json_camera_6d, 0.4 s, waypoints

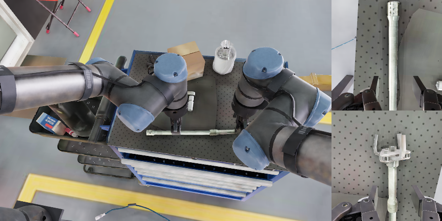R 237 41 771, 9 47 88, -5 88 -47, 48. L 40 46 800, 9 47 88, 5 -88 47, 48. Camera 816, -9 -47 -88
{"right": {"position": [0.237, 0.041, 0.771], "rotation": [0.995, -0.001, -0.100, -0.046, 0.881, -0.472], "gripper": 0.048}, "left": {"position": [0.040, 0.046, 0.800], "rotation": [-0.995, 0.002, 0.099, 0.045, -0.881, 0.470], "gripper": 0.048}}

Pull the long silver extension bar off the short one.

{"right": {"position": [0.242, 0.074, 0.833], "rotation": [0.995, -0.003, -0.097, -0.043, 0.882, -0.469], "gripper": 0.048}, "left": {"position": [0.045, 0.081, 0.862], "rotation": [-0.995, -0.001, 0.098, 0.048, -0.879, 0.474], "gripper": 0.048}}
